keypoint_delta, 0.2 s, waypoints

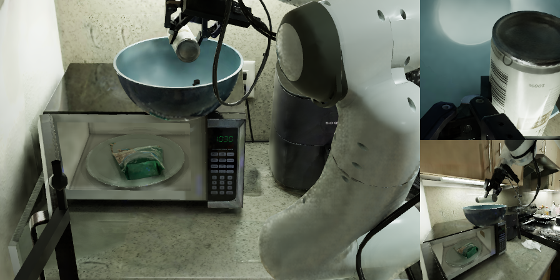R -55 467 1208, -34 88 33, -93 -29 -21, 52. Camera 928, 0 51 86, 100 0 0

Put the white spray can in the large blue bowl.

R500499499467490488542514506
